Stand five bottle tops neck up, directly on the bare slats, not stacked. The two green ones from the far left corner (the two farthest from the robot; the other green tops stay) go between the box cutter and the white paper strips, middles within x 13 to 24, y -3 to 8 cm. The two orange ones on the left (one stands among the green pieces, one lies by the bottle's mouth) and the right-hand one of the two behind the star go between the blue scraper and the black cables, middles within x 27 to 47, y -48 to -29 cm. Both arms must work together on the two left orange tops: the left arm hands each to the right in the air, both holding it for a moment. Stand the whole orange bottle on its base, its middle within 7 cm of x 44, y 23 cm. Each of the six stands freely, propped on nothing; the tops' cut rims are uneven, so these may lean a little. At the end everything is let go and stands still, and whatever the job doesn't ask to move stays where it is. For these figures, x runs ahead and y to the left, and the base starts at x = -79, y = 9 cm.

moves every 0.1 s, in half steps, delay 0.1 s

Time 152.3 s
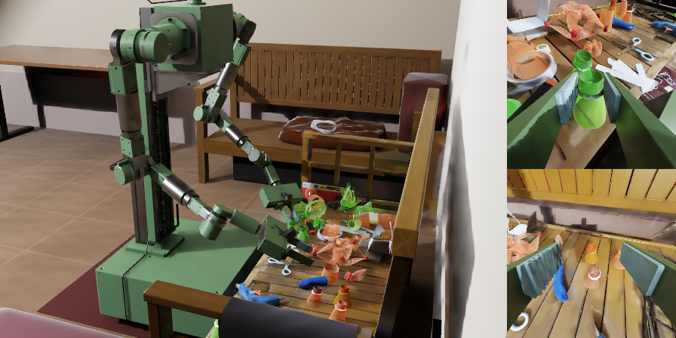C520 R542695585588548495494501400068e412644638 L536720692536556426412494452029e454644799 E500545

L500510500
hold
L502500499498500501524
L501500502498500501524
L501500502500500500511
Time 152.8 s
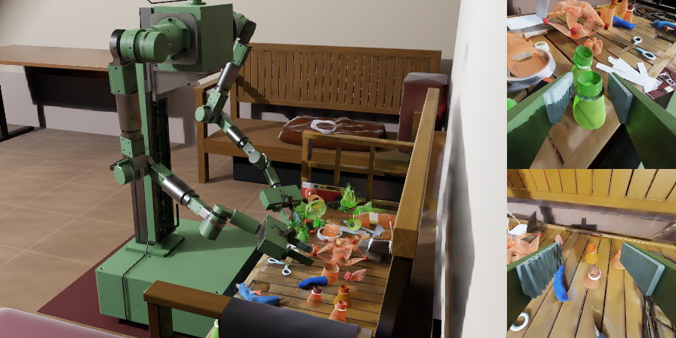C520 R542695585588548495494501400068e412644638 L536721692536556425412493452047e455644800 E500545

hold
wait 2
L500470500
L500440500
L493424511500500500495
L487418523501500502495
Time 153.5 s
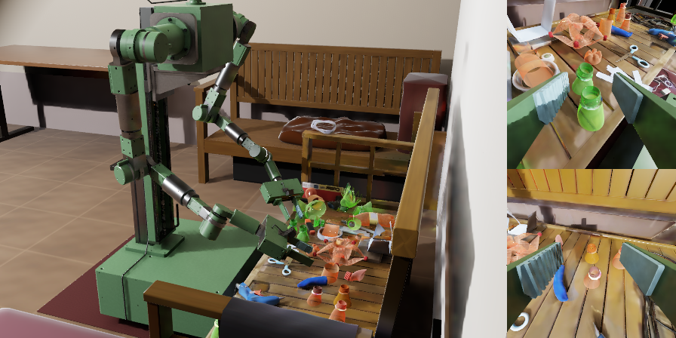C520 R542695585588548495494501400068e412644638 L537712692536555425412494453051e451643799 E500545

L486416526
L484416527
L491454516
L497492503
hold
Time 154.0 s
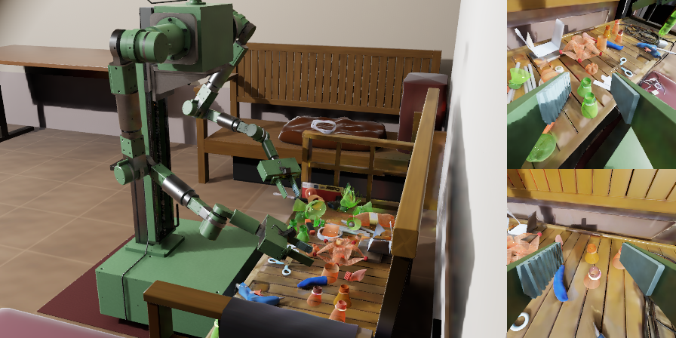C520 R542695585588548495494501400068e412644638 L534695698536556425412493452049e441640801 E500545

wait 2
L504504501e502502499
L520514504503496503500e513506489
L545528508507490508500e528512478
L568536513511484509500e541518465
L584540516513480513500e552518455
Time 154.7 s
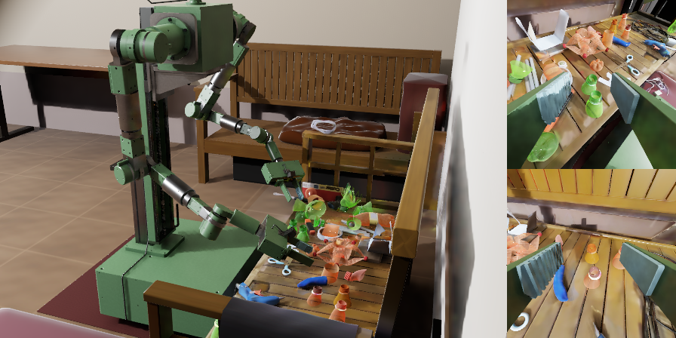C520 R542695585588548495494501400068e412644638 L540699699537560430415491447049e446641797 E500545

L598544520513476514500e564520446
L612540525516470516500e572518439
L620534529517464518500e580514432
L620526529514460516500e582508432
L616516530512458517500e584500431
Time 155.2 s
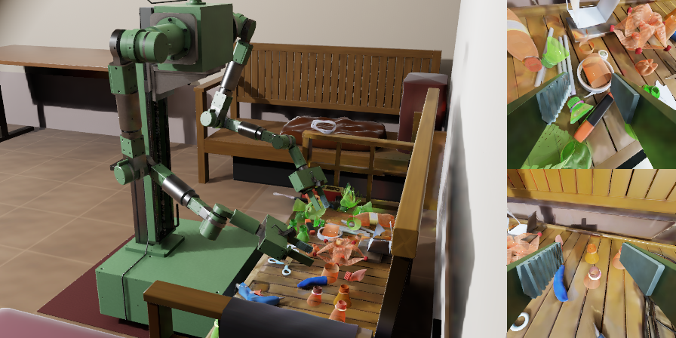C520 R542695586588548495494501400068e412644638 L568711707544576451436488424049e463645782 E500545

L610506530511458515500e584494431
L602496526511458513500e579488435
L592488523508458512500e575484436
L579482520507460508500e567480443
L564480514504466507500e557480451
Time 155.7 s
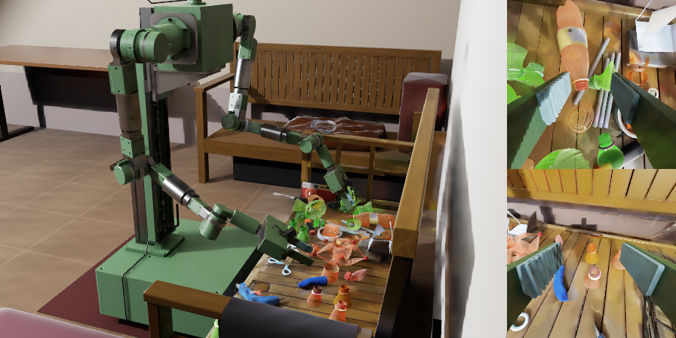C520 R542695586588548495494501400068e412644638 L594712715547586478474490404049e484643765 E500545

L550480510504472505500e548480460
L536482507503480503500e535484471
L520488502501490504500e521490482
L508496499e508496493
hold
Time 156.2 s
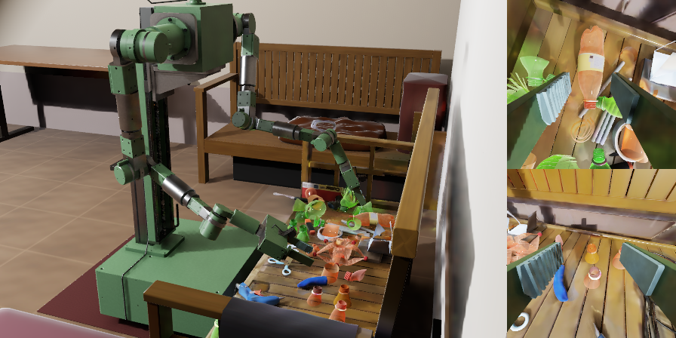C520 R542695586588548495494501400068e412644638 L604708717546588489493492401049e493640757 E500545

hold
hold
hold
L501512502502502499526
L501524504502504499526
L501526504502506499511e519514544
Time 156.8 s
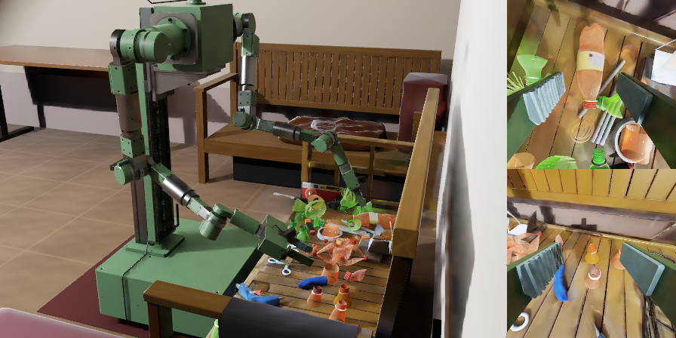C520 R542695586588548495494501400068e412644638 L604710717546588489492492401069e494640758 E500545

L501528504502506499500e524516551
L501520504
L507518502
L510522499
L512520498e529502524
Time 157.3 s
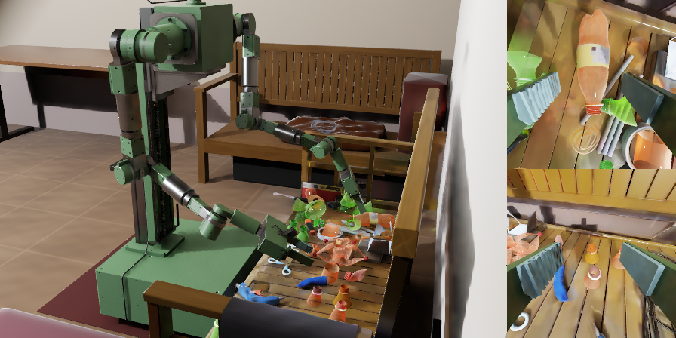C520 R542695586588548495494501400068e412644638 L605717718546588489489493401075e498641764 E500545

L512518498e531502528
L512516498
L510516499
L508512497
L508510497
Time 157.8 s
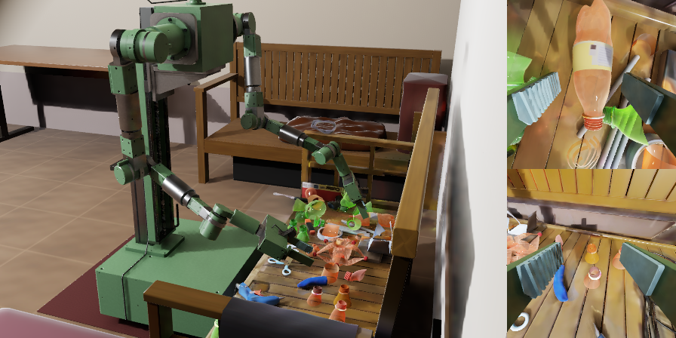C520 R542695586588548495494501400068e412644638 L607722717545588489489493401075e504641767 E500545

L508510497e520498514
L506510500e521500518
L507510502
L506508500
L506506498
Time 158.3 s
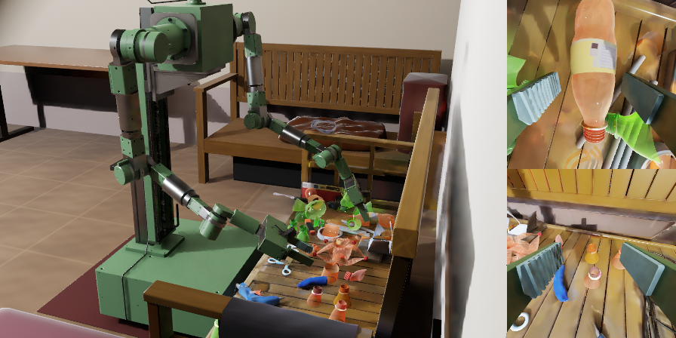C520 R542695586588548495494501400068e412644638 L609725717546588489489493401075e508640769 E500545

L504508499
L504508499
L506508498
L506506500e516498509
L504506501e515498512
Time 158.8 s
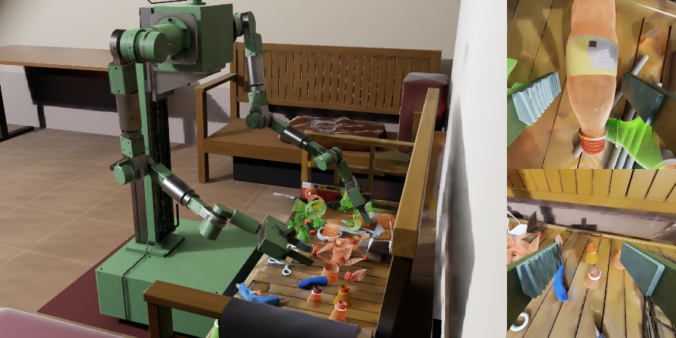C520 R542695586588548495494501400068e412644638 L610727716545588489489493401075e509640769 E500545

L504506501
L506508498
L506508498
L504506499
L502502499500500500495
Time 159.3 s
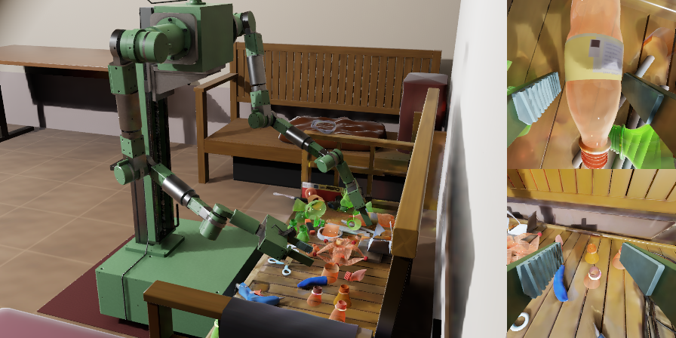C520 R542695586588548495494501400068e412644638 L611729716545588489489493401075e512639770 E500545

L502500499500500500495
L500500500500500500492
L500498500500500500492
L500498500500500500492
L500500500500500500492
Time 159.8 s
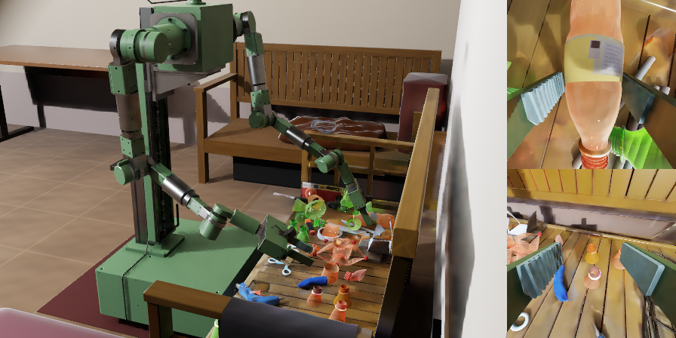C520 R542695586588548495494501400068e412644638 L611729716546588489489493401064e513639769 E500545

L500500500500500500492
L500500500500500500492
L500500500500500500492
L500500500500500500492
L500500500500500500492
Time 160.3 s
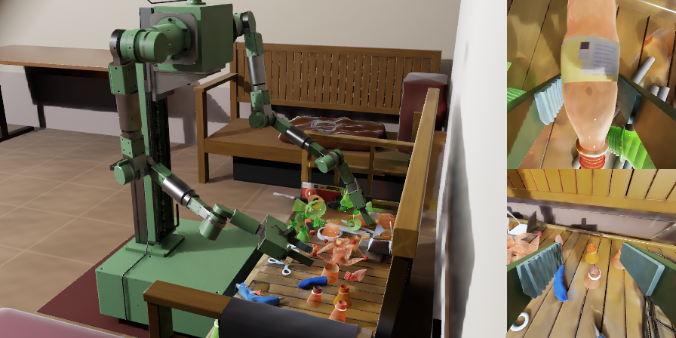C520 R542695586588548495494501400068e412644638 L611729716546588489489493401051e513639769 E500545

L500500500500500500495
L500500500500500500495
L500500500500500500506
hold
hold
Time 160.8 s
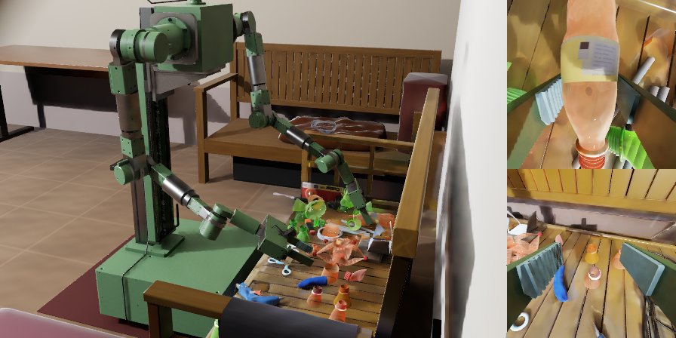C520 R542695586588548495494501400068e412644638 L611729716546588489489493401050e512639770 E500545

hold
L496460506
L491420511
L484410510
L483404506
L479408505
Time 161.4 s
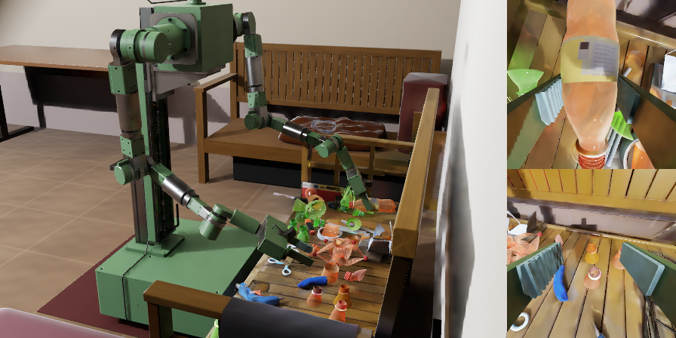C520 R542695585588548495494501400068e412644638 L610712718546588489490493401050e508641772 E500545

L480406503
L488450502
L497490499
hold
hold
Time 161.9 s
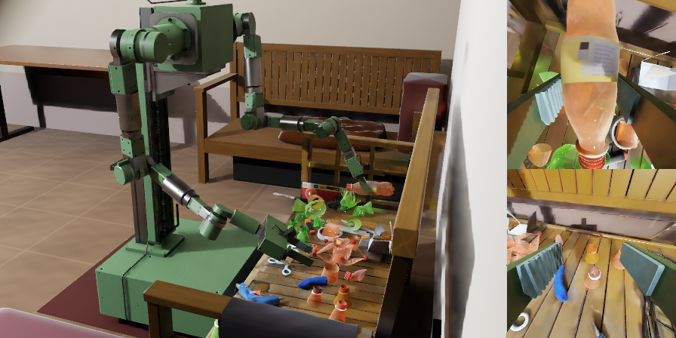C520 R542695585588548495494501400068e412644638 L607697718546588489490493401050e504642772 E500545

hold
L499502498498498501500e498500501
L499506492490492501500e497500499
L500512481479484505500e495500498
L499516473467474509500e496500493
L501516466458466512500e492500490
L504516461449458517500e492498488
L507512458443452519500e491498486
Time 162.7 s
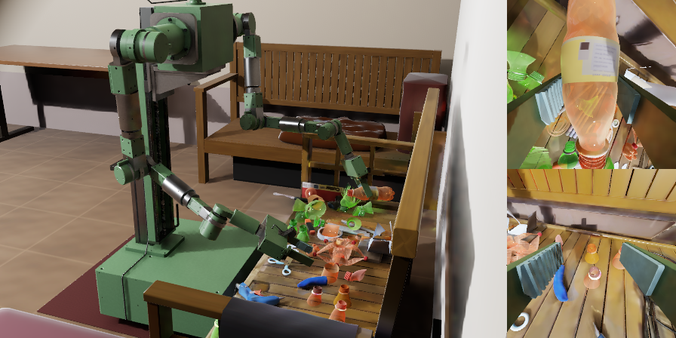C520 R542695585588548495494501400068e412644638 L607700712543586474514465407050e503642771 E500545

L511508458440446523500e487498486
L514504461435442526500e487498486
L520498466431436528500e485498486
L526492476430434530500e484498484
L530490488430434530500e484498484
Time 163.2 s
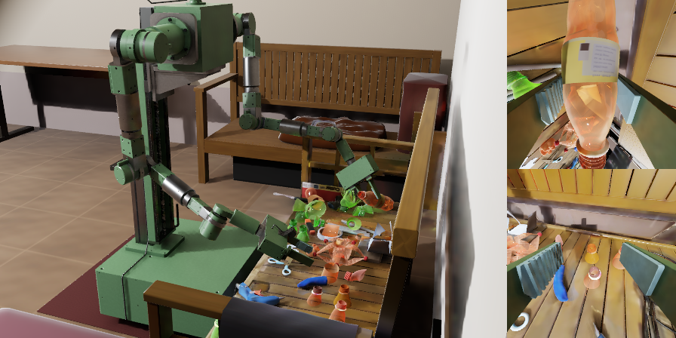C520 R542695586588548495494501400068e412644638 L612701702546572449565433464050e500642767 E500545

L534490501431432532500e484498484
L534492512433434531500e486498484
L535492522436438530500e487496486
L531496530441444526500e489496487
L529500535447448524500e489496487
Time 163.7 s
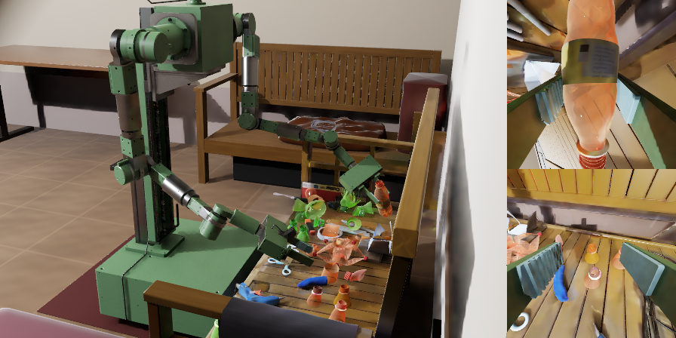C520 R542695586588548495494501400068e412644638 L621698704563552442578460548050e496641763 E500545

L523502537453454522500e490498489
L517502532463464515500e491498492
L511504526472474512500e494498494
L505504515486486507500e497498497
L502502506494494502500e499500498
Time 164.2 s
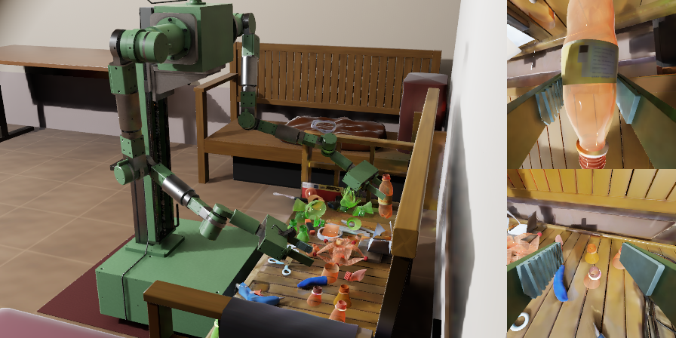C520 R542695586588548495494501400068e412644638 L626699713574543449559494580050e494640761 E500545

hold
hold
hold
hold
L497504499
L497506499
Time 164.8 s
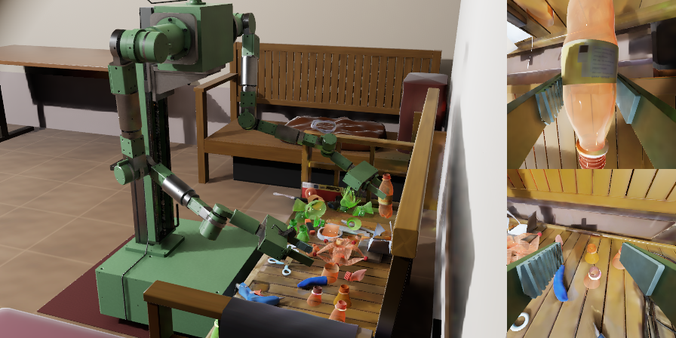C520 R542695586588548495494501400068e412644638 L627699713575543449557496582050e493640761 E500545

L496508501
L496508501503500501500
L496508501
L497508499e501508523
L496508501e501510529
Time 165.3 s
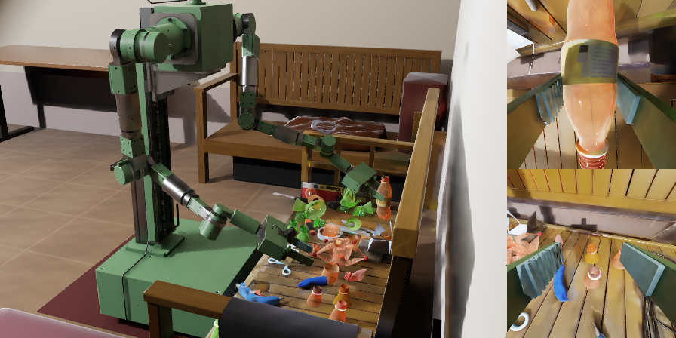C520 R542695586588548495494501400068e412644638 L625701713575544450557496582050e493641761 E500545

L494508502
L496510501
L496510501501500502500
L496508501
L496508499e501504515
